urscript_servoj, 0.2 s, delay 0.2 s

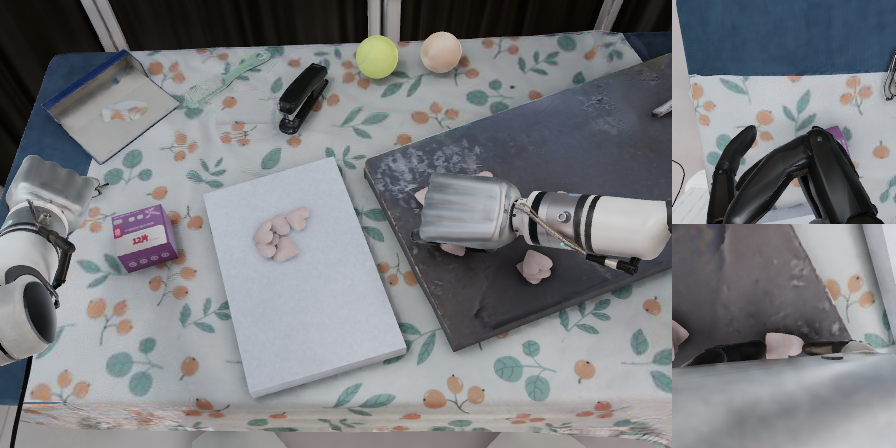R joints 47 -85 21 -75 -144 26 7, 401 -66 41, 3 4 -100, 19 98 4, 31, tips -13 96 121, -24 123 139, -27 82 85, -45 82 84, -55 84 61. L joints -74 -69 29 -117 3 74 50, 371 417 105, -13 11 -99, 99 -2 -13, 53, tips 32 86 125, 48 131 135, 39 81 78, 58 80 75, 65 81 52. Camera 21 16 740, 50 8 -86, 4 -100 -7
servoj([0.8203, -1.4822, 0.3703, -1.3145, -2.5162, 0.4453, 0.1230]) # right
rq_move(174) # right
set_thumb([-0.013, 0.096, 0.121]) # right
set_index([-0.024, 0.123, 0.139]) # right
set_middle([-0.027, 0.082, 0.085]) # right
set_ring([-0.045, 0.082, 0.084]) # right
set_little([-0.055, 0.084, 0.061]) # right
servoj([-1.2940, -1.2043, 0.5106, -2.0378, 0.0513, 1.2993, 0.8704]) # left
rq_move(112) # left
set_thumb([0.032, 0.086, 0.125]) # left
set_index([0.048, 0.131, 0.135]) # left
set_middle([0.039, 0.081, 0.078]) # left
set_ring([0.058, 0.080, 0.075]) # left
set_little([0.065, 0.081, 0.052]) # left

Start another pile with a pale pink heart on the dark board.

servoj([0.8018, -1.5009, 0.3737, -1.2975, -2.5214, 0.4624, 0.1033]) # right
rq_move(175) # right
set_little([-0.055, 0.084, 0.062]) # right
rq_move(106) # left
set_thumb([0.031, 0.087, 0.124]) # left
set_index([0.048, 0.130, 0.135]) # left
